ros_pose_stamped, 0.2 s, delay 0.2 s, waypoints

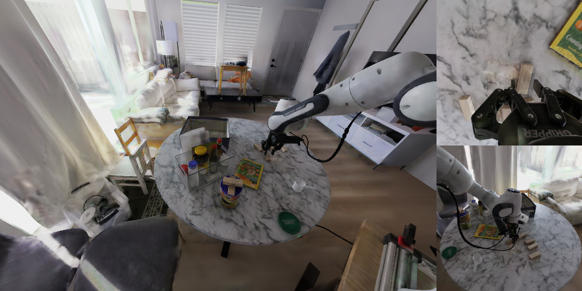R 655 -237 36, 0 0 -100, 56 83 0, 46. Camera 351 457 577, 60 -53 -60, -63 -78 6
pose: {position: {x: 0.6548, y: -0.2373, z: 0.0356}, orientation: {x: -0.293, y: -0.956, z: -0.001, w: 0.002}}
gripper: {position: 0.0459}

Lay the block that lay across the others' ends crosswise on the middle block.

pose: {position: {x: 0.6551, y: -0.2348, z: 0.0333}, orientation: {x: -0.316, y: -0.949, z: 0.003, w: 0.004}}
